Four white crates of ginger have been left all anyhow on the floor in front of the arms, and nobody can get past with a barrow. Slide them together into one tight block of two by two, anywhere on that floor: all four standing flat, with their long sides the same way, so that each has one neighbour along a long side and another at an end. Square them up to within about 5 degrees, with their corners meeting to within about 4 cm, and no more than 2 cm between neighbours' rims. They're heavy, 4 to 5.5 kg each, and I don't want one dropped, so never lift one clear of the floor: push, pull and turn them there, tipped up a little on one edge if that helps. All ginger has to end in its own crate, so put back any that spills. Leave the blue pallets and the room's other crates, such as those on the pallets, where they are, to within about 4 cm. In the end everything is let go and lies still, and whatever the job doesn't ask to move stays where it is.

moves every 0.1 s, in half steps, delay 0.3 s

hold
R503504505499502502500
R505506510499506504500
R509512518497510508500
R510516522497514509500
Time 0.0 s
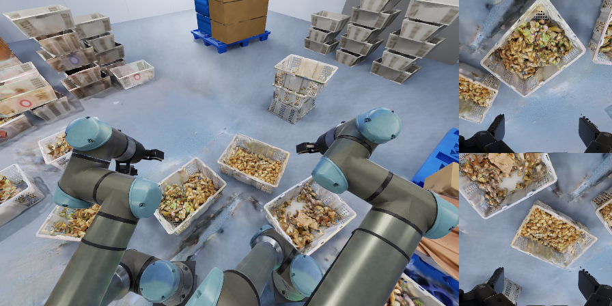C551 R577631357500587549400501498088 L421637353497589545400498497087

R511522529494516513500
R512524533494518513500
R515530539493520515500
R513532542492524516500
R513540549492528518500
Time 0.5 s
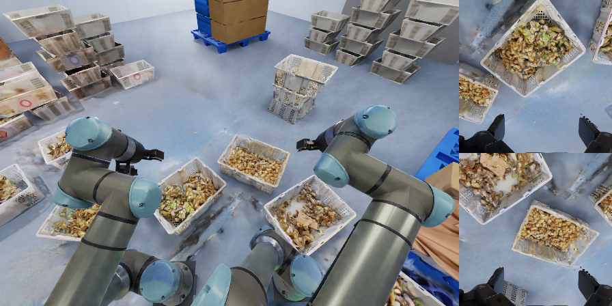C551 R579635363498589546401493509088 L421637353497589545400498497087

R512546552492530518500
R511552556490532518500
R508560558487534519500
R505564563487536519500
R502568564487536519500
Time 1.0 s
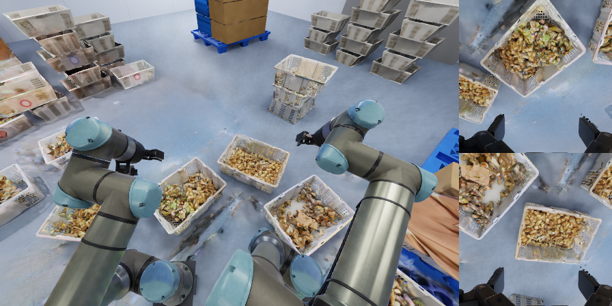C551 R582643372496591542406482529088 L421637353497589545400498497087

R498576565487538519500
R493580565486540518500
R487588565486542516500
R483594564484542516500
R479600563485544514500
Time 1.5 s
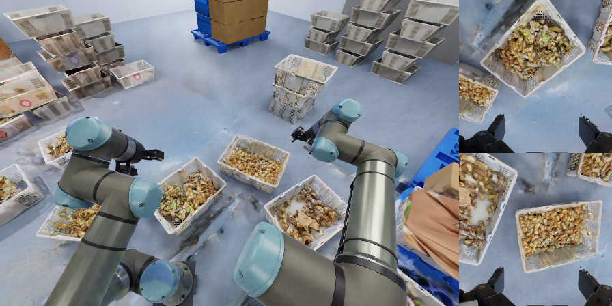C551 R582659386493594534422473556088 L421637353497589545400498497087

R474606559483544513500
R469606557484544511500
R464610551484544511500
R461612548484544510500
R458614543485544508500
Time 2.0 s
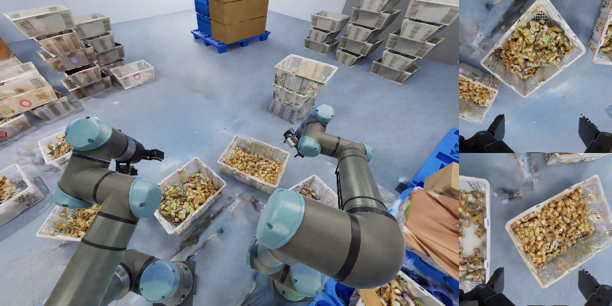C551 R578681401492596525449474582088 L421637353497589545400498497087

R456616538485544506500
R452616530486544504500
R451616526486542504500
R449614519487540502500
R451612515487538500500
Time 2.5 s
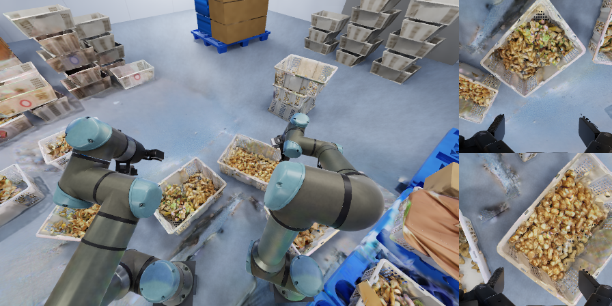C551 R569707411492598516483483597088 L421637353497589545400498497087

R451606509490536499500
R452604505490536499500
R453598501490534499500
R457594496490532499500
R461584496492528497500
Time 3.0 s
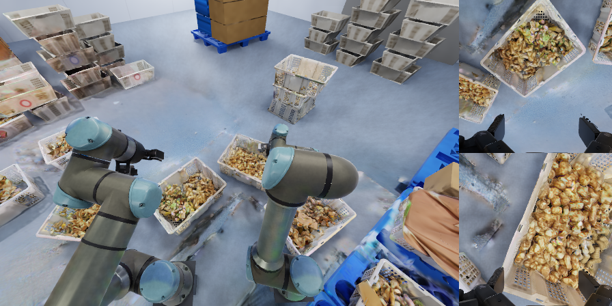C551 R557733414495600508514492599088 L421637353497589545400498497087

R465578493494526498500
R465570491494524498500
R471560492494520498500
R475552492495516496500
R481540494497512497500
